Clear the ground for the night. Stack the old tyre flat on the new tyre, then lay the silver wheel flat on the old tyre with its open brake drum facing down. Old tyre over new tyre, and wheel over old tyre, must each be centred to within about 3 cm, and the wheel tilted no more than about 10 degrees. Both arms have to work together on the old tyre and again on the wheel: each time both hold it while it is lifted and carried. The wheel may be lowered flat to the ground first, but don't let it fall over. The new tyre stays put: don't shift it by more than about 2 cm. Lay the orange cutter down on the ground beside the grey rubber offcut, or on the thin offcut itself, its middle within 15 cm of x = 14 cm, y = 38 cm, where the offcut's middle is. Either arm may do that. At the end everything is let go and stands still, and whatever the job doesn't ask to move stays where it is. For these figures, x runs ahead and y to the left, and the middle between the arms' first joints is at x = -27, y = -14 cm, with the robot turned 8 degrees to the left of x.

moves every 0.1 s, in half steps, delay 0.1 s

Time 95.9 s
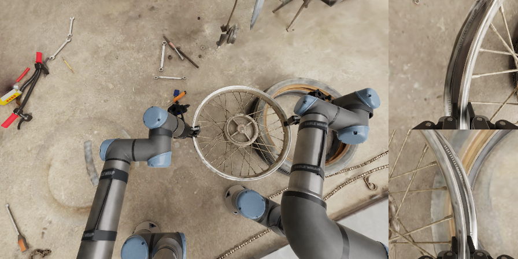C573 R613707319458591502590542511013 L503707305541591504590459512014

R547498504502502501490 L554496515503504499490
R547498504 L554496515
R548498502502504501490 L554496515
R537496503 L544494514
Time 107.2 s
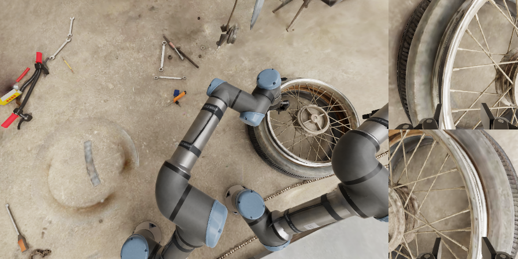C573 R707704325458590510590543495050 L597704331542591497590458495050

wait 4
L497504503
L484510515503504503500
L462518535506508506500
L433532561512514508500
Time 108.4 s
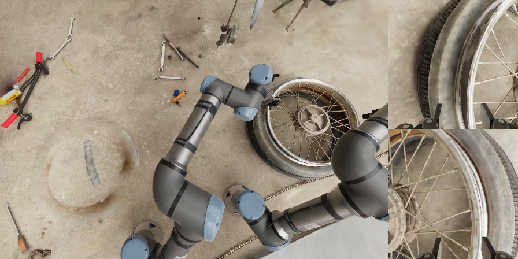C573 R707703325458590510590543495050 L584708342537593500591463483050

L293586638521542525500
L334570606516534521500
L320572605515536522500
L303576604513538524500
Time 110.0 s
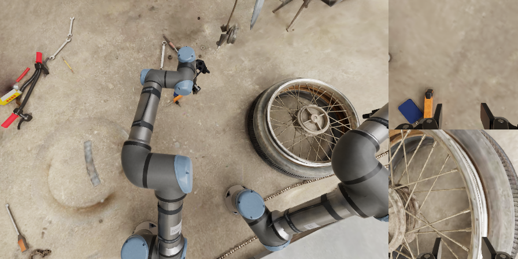C573 R707703325458590510590543495050 L492738382504600502566499425050

L399534510497520509500
L433524508498512506500
L462516505499508504500
L480512503
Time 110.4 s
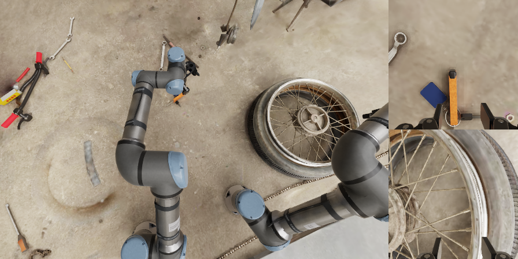C573 R707703325458590510590543495050 L481741383500600500560500420050

L489510502
L493508502
L496508501
L497508501
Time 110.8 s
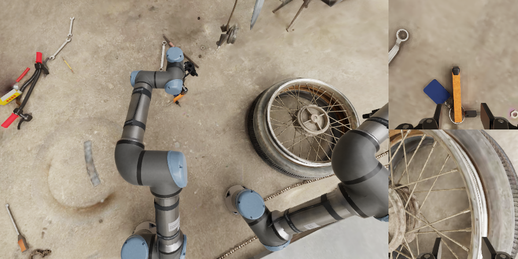C573 R707703325458590510590543495050 L480742383500600500559500419050

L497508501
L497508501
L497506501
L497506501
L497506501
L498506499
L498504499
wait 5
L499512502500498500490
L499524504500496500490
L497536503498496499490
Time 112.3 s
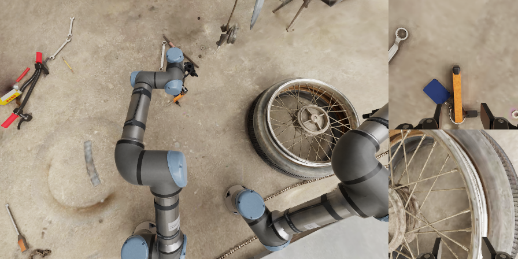C573 R707703325458590510590543495050 L480743383500600500559500419049

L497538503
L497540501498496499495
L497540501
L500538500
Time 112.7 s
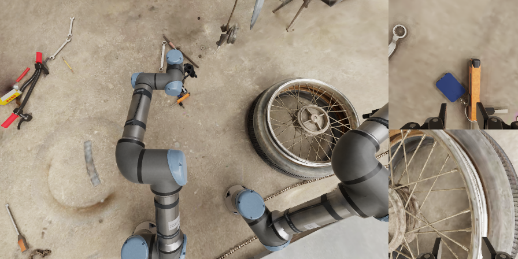C573 R707703325458590510590543495050 L479748384500600500560500420039

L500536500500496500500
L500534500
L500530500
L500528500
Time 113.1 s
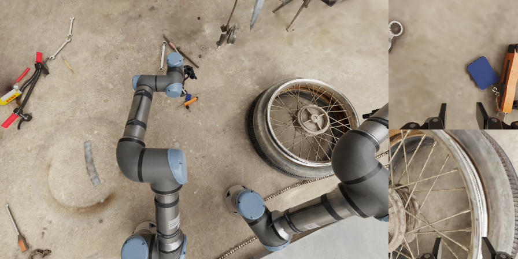C573 R707703325458590510590543495050 L479751384500600500561500421039

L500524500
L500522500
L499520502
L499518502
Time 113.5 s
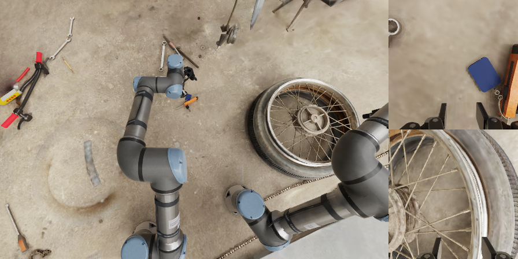C573 R707703325458590510590543495050 L479754384500600500562500421039

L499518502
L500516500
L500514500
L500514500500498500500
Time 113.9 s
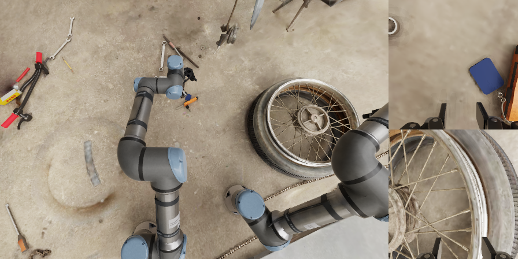C573 R707703325458590510590543495050 L479756384500600500562500421039

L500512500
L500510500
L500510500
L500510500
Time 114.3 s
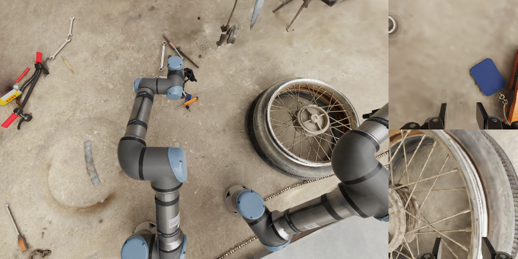C573 R707703325458590510590543495050 L479758384500600500562500422039

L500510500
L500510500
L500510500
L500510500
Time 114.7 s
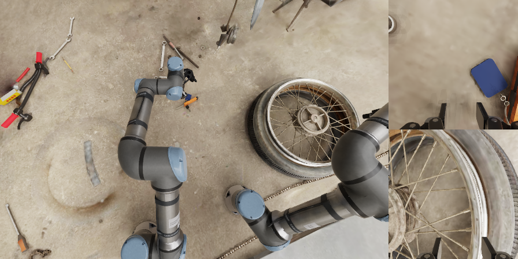C573 R707703325458590510590543495050 L479759384500600500562500422039

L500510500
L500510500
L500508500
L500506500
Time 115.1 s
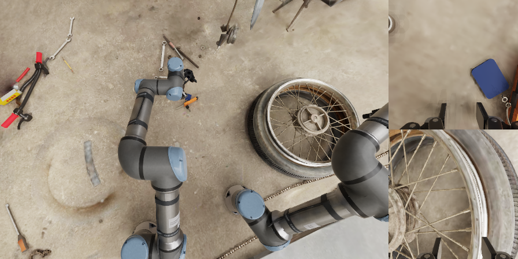C573 R707703325458590510590543495050 L479760384500600500562500422039

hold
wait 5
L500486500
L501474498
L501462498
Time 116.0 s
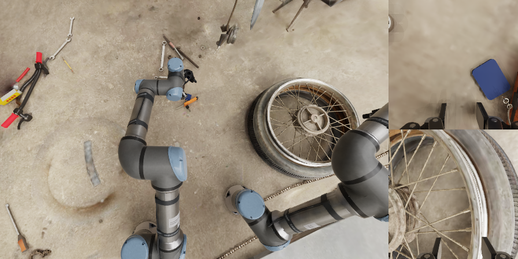C573 R707703325458590510590543495050 L479760384500600499562500422039

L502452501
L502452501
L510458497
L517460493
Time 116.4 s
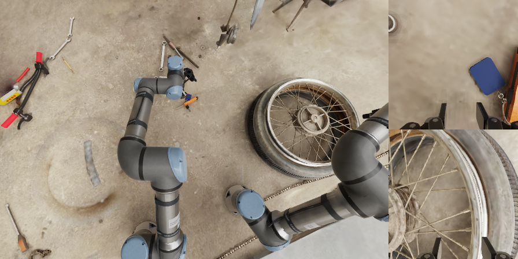C573 R707703325458590510590543495050 L479756383500600499562499422039

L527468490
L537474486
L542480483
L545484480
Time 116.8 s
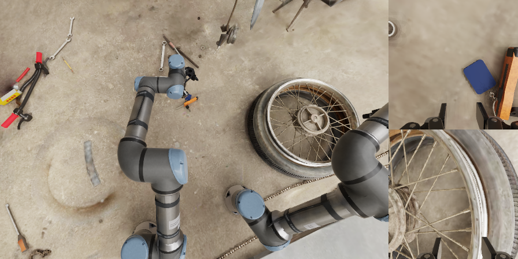C573 R707703325458590510590543495050 L482753382500600499563500422039

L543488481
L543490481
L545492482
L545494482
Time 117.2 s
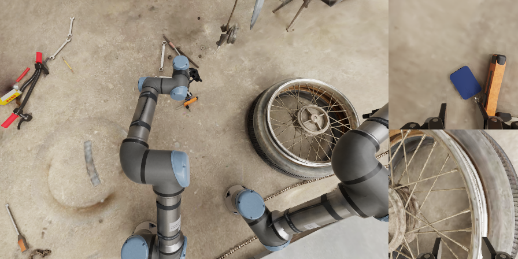C573 R707703325458590510590543495050 L487753380500600499563499422039

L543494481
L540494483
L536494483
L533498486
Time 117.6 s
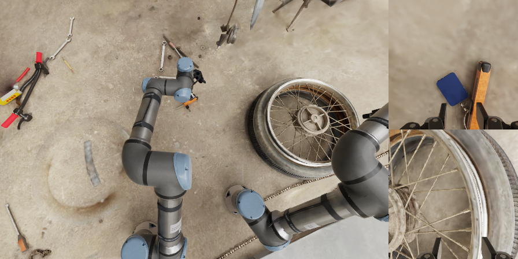C573 R707703325458590510590543495050 L491753378500600499563499422039

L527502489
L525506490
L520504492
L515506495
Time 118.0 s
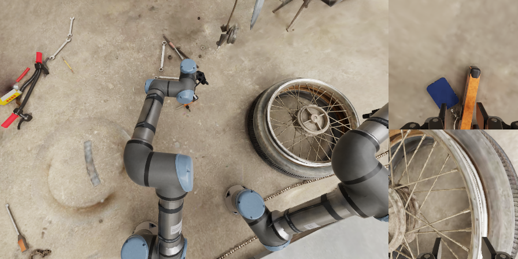C573 R707703325458590510590543495050 L495754376500600499563499422039

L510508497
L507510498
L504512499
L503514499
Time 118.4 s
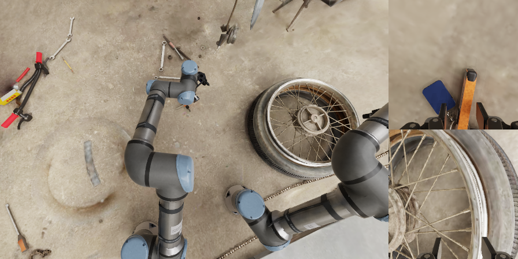C573 R707703325458590510590543495050 L496755376500600500563500422039

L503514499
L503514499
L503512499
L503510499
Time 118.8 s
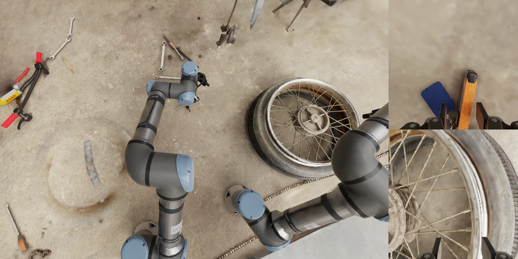C573 R707703325458590510590543495050 L496757376500600500563500422039

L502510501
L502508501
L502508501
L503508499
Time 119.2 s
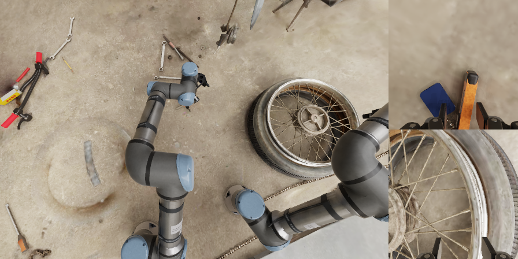C573 R707703325458590510590543495050 L496758376500600500563500422039

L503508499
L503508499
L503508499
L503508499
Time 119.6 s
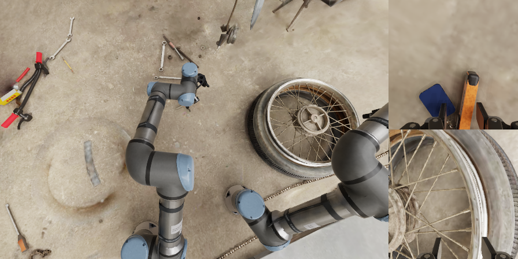C573 R707703325458590510590543495050 L496759376500600500563500422039

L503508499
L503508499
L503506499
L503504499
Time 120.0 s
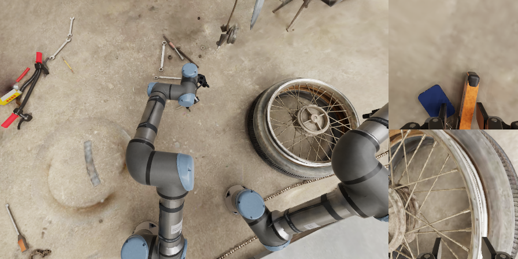C573 R707703325458590510590543495050 L496760376500600500563500422039

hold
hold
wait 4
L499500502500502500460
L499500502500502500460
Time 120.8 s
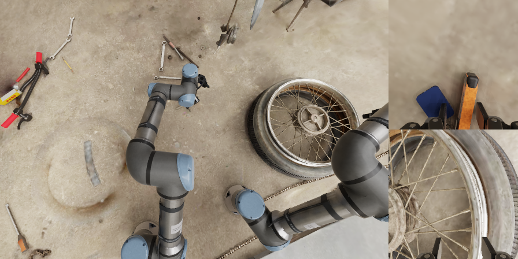C573 R707703325458590510590543495050 L496760376500600500562500422039

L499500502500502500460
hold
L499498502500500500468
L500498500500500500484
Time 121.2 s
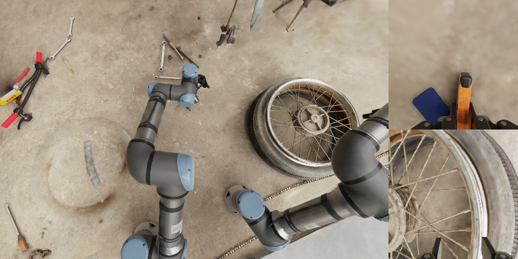C573 R707703325458590510590543495050 L496760376500600500562500421013

L500498500500500500487
L500498500500500500487
L500500500500500500487
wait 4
L500486500
L500474500
L500464500
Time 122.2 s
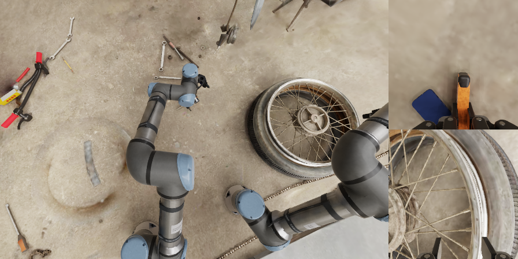C573 R707703325458590510590543495050 L496760376500600499562500421013

L500452500
L500446500
L500444500
L500444500
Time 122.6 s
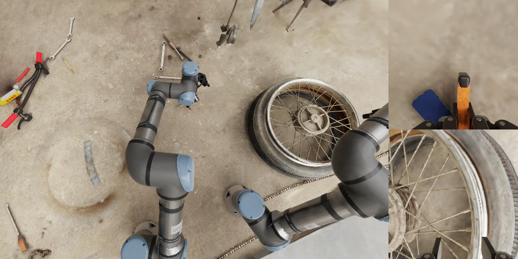C573 R707703325458590510590543495050 L496755376500600499562499421013

L499454502
L499466502
L499478502
L500484500
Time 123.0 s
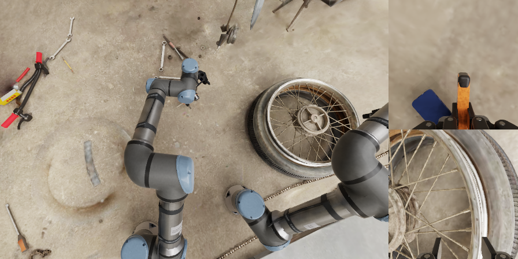C573 R707703325458590510590543495050 L496751376500600499562499421013

L500488500
L500492500
L500494500
L500496500
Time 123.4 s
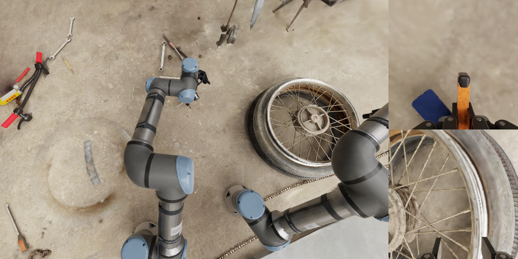C573 R707703325458590510590543495050 L496750376500600499562500421013

hold
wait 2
L481496500500496500490
L429494498500490500490
L351492489500480500490
